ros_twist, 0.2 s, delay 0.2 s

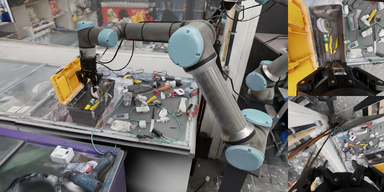R 379 -231 418, 50 0 -87, 2 100 1, 88. L 736 475 185, -4 13 -99, -96 -26 0, 43. Camera 26 1079 708, 46 -71 -53, -84 -54 0

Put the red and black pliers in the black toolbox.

right_twist: {linear: {x: 0.000, y: 0.000, z: 0.000}, angular: {x: 0.00, y: 0.00, z: 0.00}}
right_gripper: {position: 0.088}
left_twist: {linear: {x: -0.113, y: -0.240, z: 0.010}, angular: {x: -0.05, y: -0.06, z: 0.00}}
left_gripper: {position: 0.043}
